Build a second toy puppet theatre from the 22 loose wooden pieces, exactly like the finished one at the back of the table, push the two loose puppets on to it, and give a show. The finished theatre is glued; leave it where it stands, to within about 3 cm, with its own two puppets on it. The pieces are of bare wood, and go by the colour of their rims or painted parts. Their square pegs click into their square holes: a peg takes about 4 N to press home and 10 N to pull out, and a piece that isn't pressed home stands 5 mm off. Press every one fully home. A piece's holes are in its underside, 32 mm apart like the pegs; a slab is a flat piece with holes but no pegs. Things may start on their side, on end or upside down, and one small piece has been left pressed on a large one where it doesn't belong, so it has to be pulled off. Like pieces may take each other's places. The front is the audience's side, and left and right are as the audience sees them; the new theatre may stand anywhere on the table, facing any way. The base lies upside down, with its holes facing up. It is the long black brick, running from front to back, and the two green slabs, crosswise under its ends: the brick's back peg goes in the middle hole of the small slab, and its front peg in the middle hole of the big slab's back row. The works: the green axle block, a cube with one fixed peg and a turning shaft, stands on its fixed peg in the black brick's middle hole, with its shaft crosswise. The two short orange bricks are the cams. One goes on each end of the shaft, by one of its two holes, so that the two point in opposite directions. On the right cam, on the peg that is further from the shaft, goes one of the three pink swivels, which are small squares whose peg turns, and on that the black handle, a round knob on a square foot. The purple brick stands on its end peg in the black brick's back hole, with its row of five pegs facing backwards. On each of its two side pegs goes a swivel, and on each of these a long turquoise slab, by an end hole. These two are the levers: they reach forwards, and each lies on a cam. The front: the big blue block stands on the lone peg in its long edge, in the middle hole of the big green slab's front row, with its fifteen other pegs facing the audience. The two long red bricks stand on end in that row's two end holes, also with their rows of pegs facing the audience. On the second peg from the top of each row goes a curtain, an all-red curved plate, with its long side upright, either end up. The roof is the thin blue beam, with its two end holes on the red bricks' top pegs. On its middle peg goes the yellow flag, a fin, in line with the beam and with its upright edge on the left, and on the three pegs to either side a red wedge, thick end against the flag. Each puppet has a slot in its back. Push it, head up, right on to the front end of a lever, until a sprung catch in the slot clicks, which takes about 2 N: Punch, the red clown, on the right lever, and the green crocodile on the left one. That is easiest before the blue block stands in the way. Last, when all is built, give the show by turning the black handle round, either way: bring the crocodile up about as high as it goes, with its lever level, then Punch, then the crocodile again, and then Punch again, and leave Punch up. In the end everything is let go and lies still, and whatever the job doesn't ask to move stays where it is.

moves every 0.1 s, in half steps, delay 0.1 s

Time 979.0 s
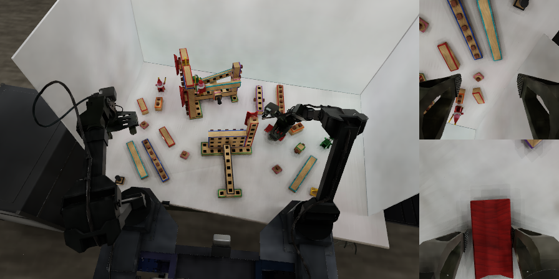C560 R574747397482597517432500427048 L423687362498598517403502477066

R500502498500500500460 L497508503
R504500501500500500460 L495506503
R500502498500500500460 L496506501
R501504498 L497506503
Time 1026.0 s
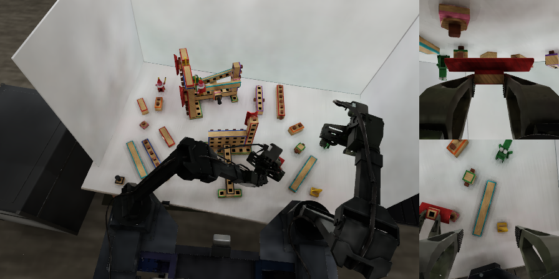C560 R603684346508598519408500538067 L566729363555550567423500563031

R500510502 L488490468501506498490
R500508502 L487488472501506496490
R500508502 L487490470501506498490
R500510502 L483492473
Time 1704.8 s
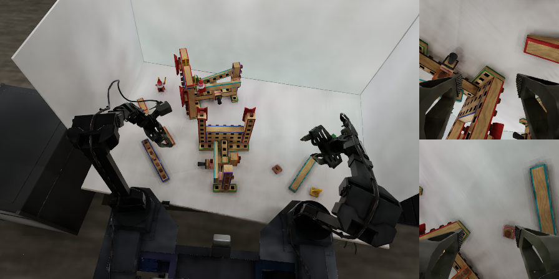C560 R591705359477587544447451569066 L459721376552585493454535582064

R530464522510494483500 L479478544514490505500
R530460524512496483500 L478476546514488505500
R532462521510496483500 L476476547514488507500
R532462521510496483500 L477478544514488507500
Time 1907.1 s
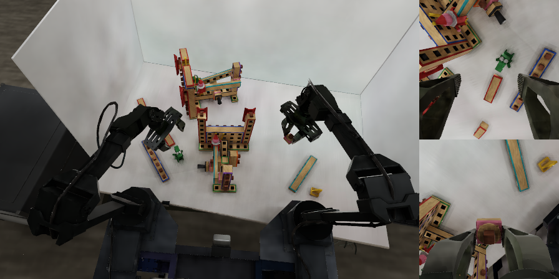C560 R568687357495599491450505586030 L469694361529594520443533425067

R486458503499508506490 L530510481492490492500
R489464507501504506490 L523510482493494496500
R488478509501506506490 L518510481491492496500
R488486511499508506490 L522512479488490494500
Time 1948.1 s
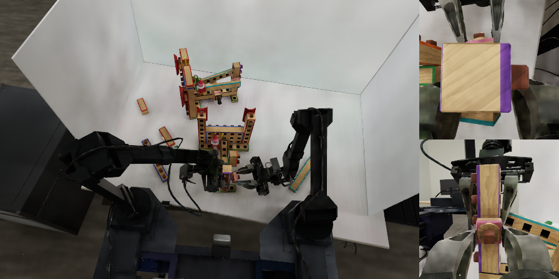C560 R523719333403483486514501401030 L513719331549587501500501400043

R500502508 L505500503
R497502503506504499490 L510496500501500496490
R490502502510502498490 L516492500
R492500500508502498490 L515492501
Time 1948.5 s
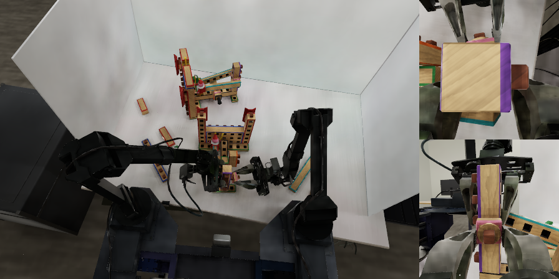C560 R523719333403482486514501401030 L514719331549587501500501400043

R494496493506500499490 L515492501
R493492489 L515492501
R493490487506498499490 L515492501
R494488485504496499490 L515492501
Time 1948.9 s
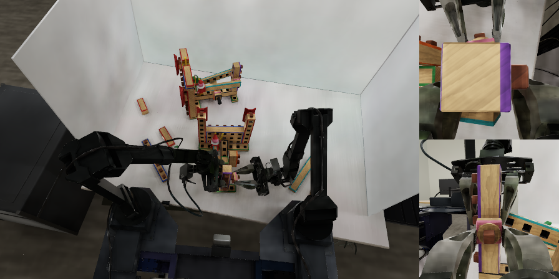C560 R523719333402483487513501401030 L514719331549587501500501400043

R494486483506494499490 L513492503
R494486483506494501490 L513494501
R494486483506494501490 L515492501
R495488489504498501490 L513494501
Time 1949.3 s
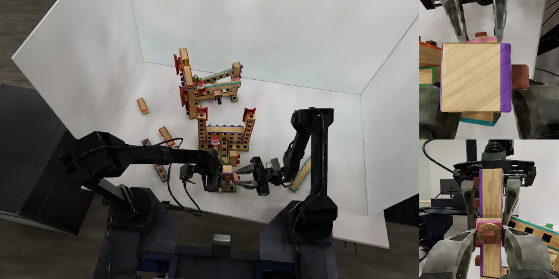C560 R522718332403483486514502401030 L514719331549587501500501400043

R497488497 L513494501
R499488502504500501490 L513494501
R500486508504502501490 L513492503
R501486512506504501490 L515492503
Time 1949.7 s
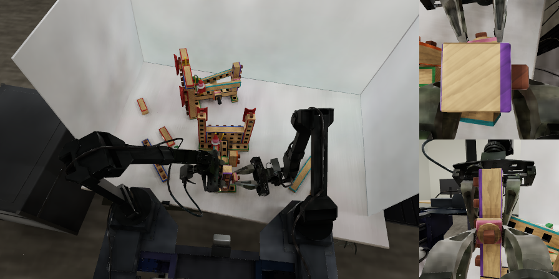C560 R522718332402483486514501401030 L514719331549587501500501400043

R502486516506506501490 L513494501
R499490506507502503490 L512494499
R498496499504500501490 L513492501
R496498493 L510494500
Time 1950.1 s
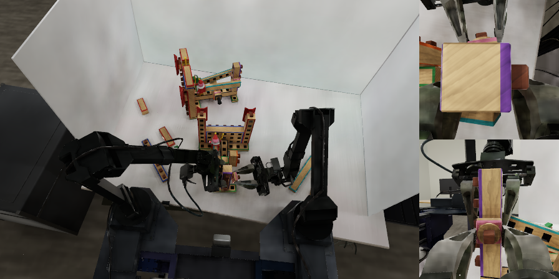C560 R523717333402483486514501401030 L514719331549587501500501400043

R495502487504496501490 L512494499
R494502481 L512494499
R493504477502494500490 L512494499
R492506475501492498490 L510494500
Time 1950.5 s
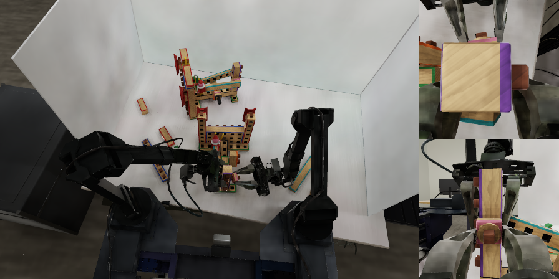C560 R523718332402482487513502401030 L514719331549587501500501400043

R491508471501490498490 L510494500
R493502477501494498490 L513492501
R494496485503496495490 L510494500
R494498485503496495490 L511492504
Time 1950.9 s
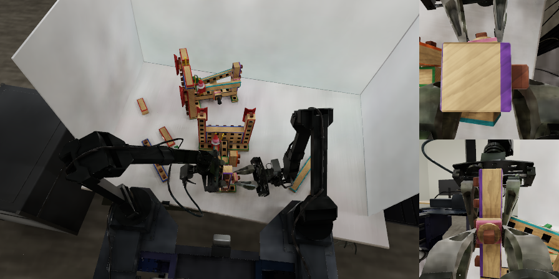C560 R523718332402482487512502401030 L514719331549587501500501400043

R495494487503496495490 L511492504
R496494491501498496490 L511494502
R496492491503502493490 L511494502
R494494493504506491490 L511492504
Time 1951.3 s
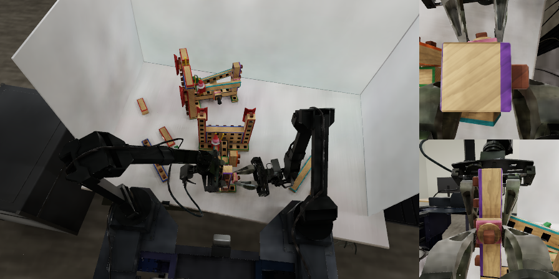C560 R523718332402484488512502401030 L514719331549587501500501400043

R495494495504510489490 L511492504
R495496495505510486490 L511494502
R493496496505510486490 L511492502
R493496497503510487490 L511492504
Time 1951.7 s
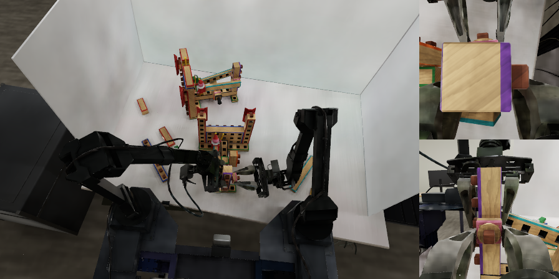C560 R522718332401491494506501400030 L514719331549587501500501400043

R493498497503508487490 L511492504
R492500500505508486490 L511492502
R492502500506508488490 L511492502
R490502502506508488490 L511494502
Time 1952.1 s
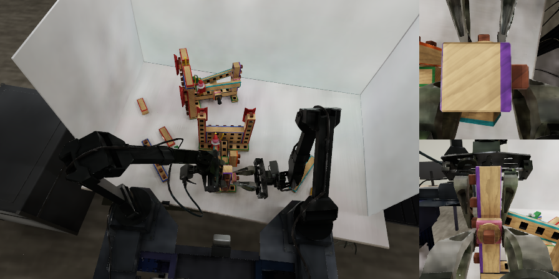C560 R522717332400497500500501400030 L514719331549587501500501400043

R490502500504506491490 L513492501
R490502502507502494490 L513490503503502495490
R492502500505500497490 L514490499
R491500498505498497490 L517486504503502493490
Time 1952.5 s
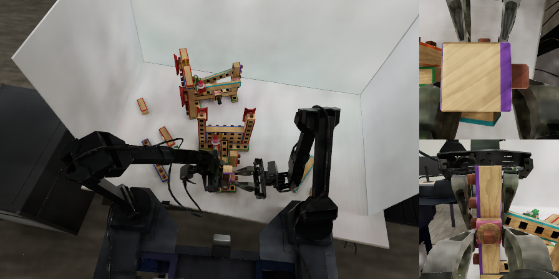C560 R521717332400500502498501400030 L514719331549587501500501400043

R489502496 L518488500503502495490
R487502497505498497490 L519486502503502493490
R486502495505498497490 L518486500503502495490
R487502497505498497490 L521484501503500493490
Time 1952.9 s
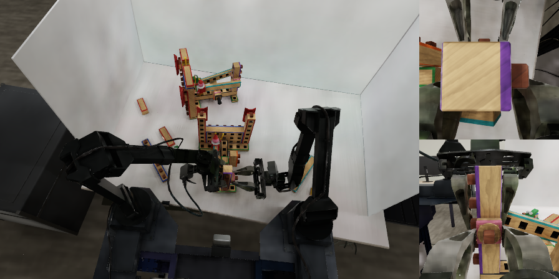C560 R521717332400500503497501400030 L514719331549587501500501400043

R489502496506498499490 L520486499503502495490
R489502496505498497490 L518486500503502495490
R489502498506498499490 L516488500
R494502499 L515488501
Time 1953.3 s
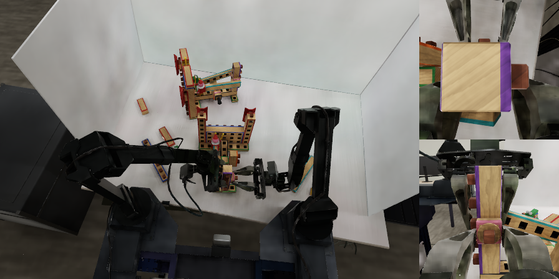C560 R520717332400500503497501400030 L514719331549587501500501400043

R494502499506500499490 L510492500501500498490
R492502500 L513490501
R494504501 L508494500
R497504503 L506496501
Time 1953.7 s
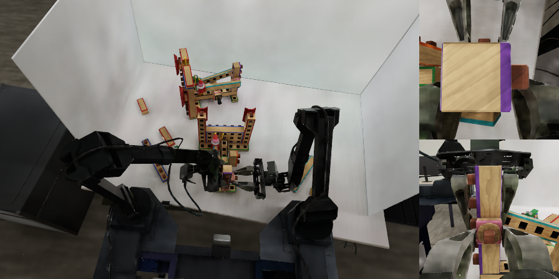C560 R520717332400500503497501400030 L514719331549587501500501400043

R497502505 L502498500500500498490
R497504505 L504498501
R497504507
R497502505 L504498501
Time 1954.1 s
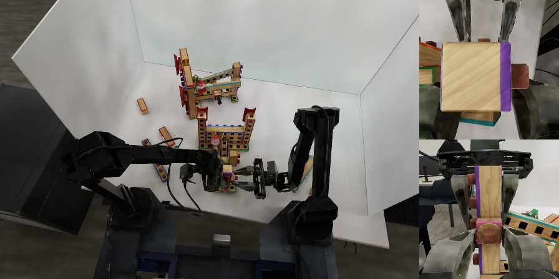C560 R520717332400500503497501400030 L514719331550587501500501400043

R497502503 L504498499
R497504505
R497502505 L502498501
R497502503
R497502505 L504498501
R497502503
R497502505 L504496501
R497502505 L504498499
R497502505
R497502505503502497525
R497504505503502497525 L504498501
R497502505503502497521 L504496501
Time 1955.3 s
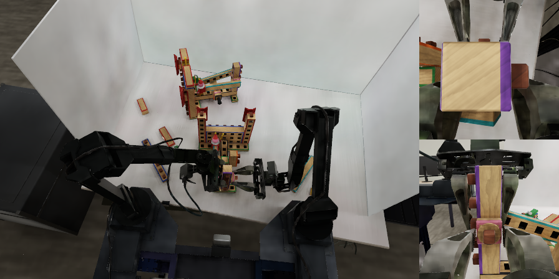C560 R520717332400500503497501400042 L514719331550587501500501400043

R499502506
R500502508 L502496501
R499502506
R502502508
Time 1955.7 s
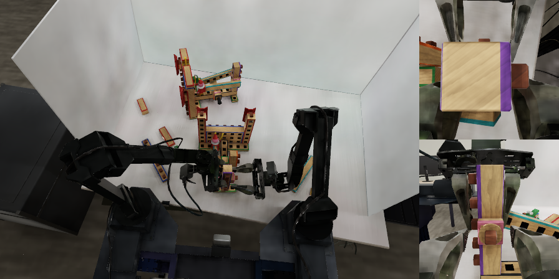C560 R520718332400501503497501400054 L514719332550587501500501400043

R501502506
R500502508 L504498499
R520496508
R539490509
R539456516510506500507
R528426514515504501507
R513438511522500499500
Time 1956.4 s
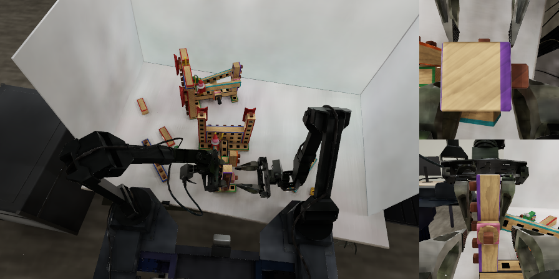C560 R524713333400500503497503400058 L514719332550587501500501400043

R509464510527500500500
R510482516527502500500
R508486519529502499500
R511484520537500502500
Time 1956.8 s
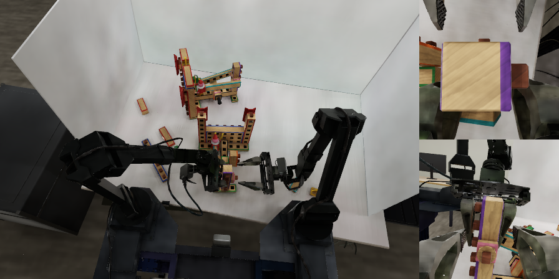C560 R525706332400498499501515401060 L514719332550587501500501400043

R513484522544498504500
R516484525548498505500
R516484523548498503500
R515484521550496503500
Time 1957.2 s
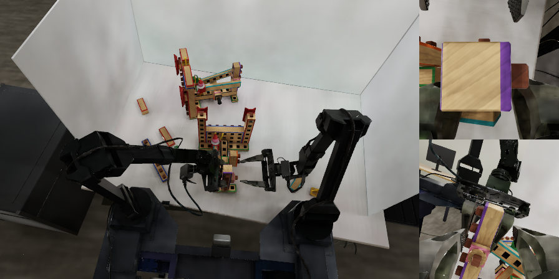C560 R527703333400496494505538408060 L514719332550587501500501400043

R515486519550496505500
R516486523550498505500
R517486521550496505500
R518486523550496505500
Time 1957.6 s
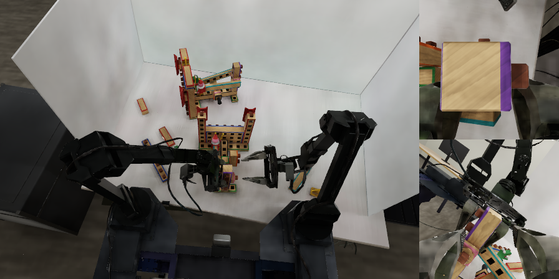C560 R529700334401495487508562422060 L514719332550587501500501400043

R520486522548496505500
R519488520548496503500
R520488522548498505500
R521488522550496505500
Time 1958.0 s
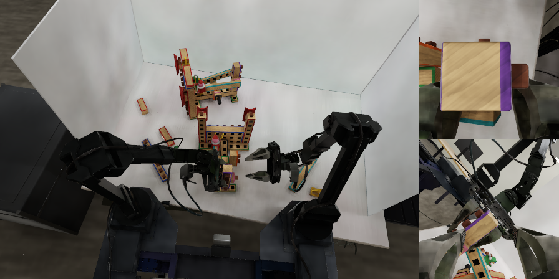C560 R531698335402496479509581442060 L514719332550587501500501400043

R521488522548496505500
R524488523548496505500
R521490522550496505500
R523490521550494505500
